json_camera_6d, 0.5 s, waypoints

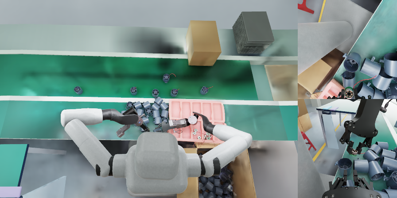R 61 217 1228, -93 28 24, -20 -93 31, 15. L -11 211 1204, 37 48 79, -45 -65 61, 23. Camera 1347, -1 -32 -95
{"right": {"position": [0.061, 0.217, 1.228], "rotation": [-0.311, -0.237, -0.920, -0.201, -0.930, 0.307], "gripper": 0.015}, "left": {"position": [-0.011, 0.211, 1.204], "rotation": [-0.809, 0.588, 0.028, -0.453, -0.653, 0.607], "gripper": 0.023}}

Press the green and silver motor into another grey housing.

{"right": {"position": [0.042, 0.234, 1.239], "rotation": [-0.376, -0.202, -0.904, -0.247, -0.919, 0.308], "gripper": 0.015}, "left": {"position": [-0.019, 0.233, 1.206], "rotation": [-0.928, 0.370, -0.033, -0.349, -0.837, 0.422], "gripper": 0.000}}
